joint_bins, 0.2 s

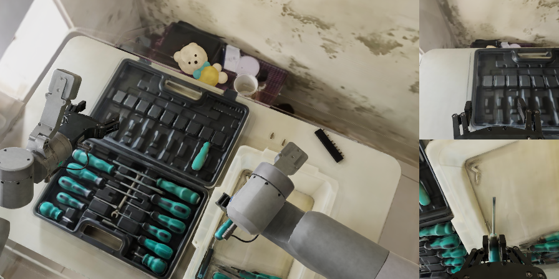R joints 40 44 -75 -111 138 -3 -75, 306 -107 93, 9 9 -99, -45 -88 -12, 16. L joints 14 11 4 -105 -8 38 -6, 450 207 108, 77 -15 -62, -17 -99 2, 70. Camera 132 -94 953, 34 7 -94, 21 -98 0

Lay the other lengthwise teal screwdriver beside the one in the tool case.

144 95 128 164 130 148 127 0 128 128 128 128 128 128 128 255
